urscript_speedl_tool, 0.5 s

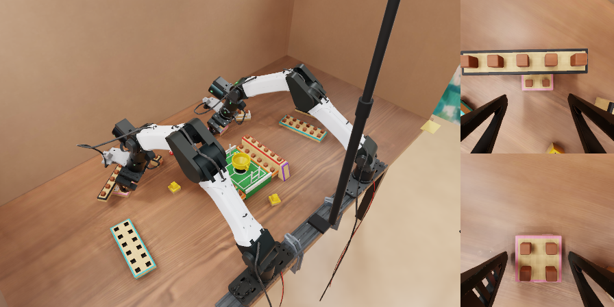R -50 894 1062, -36 91 22, 53 1 85, 91. L -337 851 737, -41 91 9, 21 0 98, 90. Camera 912, 0 70 71, 100 0 0

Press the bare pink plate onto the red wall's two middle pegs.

speedl(in_tool([0.021, -0.003, -0.040, 0.00, 0.04, 0.00]), a=5) # right
rq_move(121) # right
speedl(in_tool([-0.003, 0.002, 0.080, 0.00, -0.01, 0.00]), a=5) # left
rq_move(11) # left
